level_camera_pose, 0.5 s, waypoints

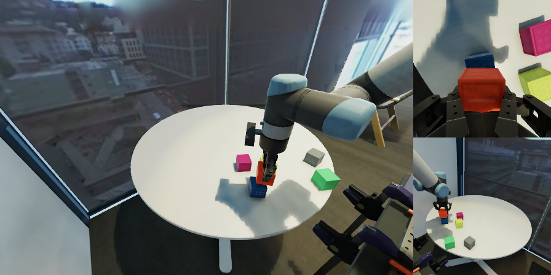R 179 396 360, 0 100 -1, 28 1 96, 43. Camera 505, -2 57 82, 100 4 0
R545599340500600499528501596043

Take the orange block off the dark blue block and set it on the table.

R570605342499600500564501577003
